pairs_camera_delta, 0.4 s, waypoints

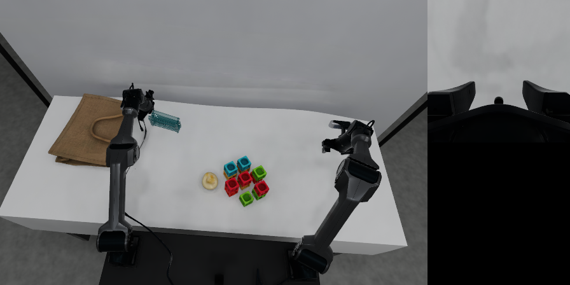R 507 35 1109, 0 35 94, -99 -11 4, 69. L -301 -158 1248, 5 11 99, -31 95 -9, 6. Camera 1101, 2 -50 -86

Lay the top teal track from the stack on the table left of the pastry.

R: position x=+0 y=+0 z=+0 grip=+1 | L: position x=+0 y=-14 z=-20 rotation rx=+2.3 ry=+0.6 rz=-0.3 grip=-6
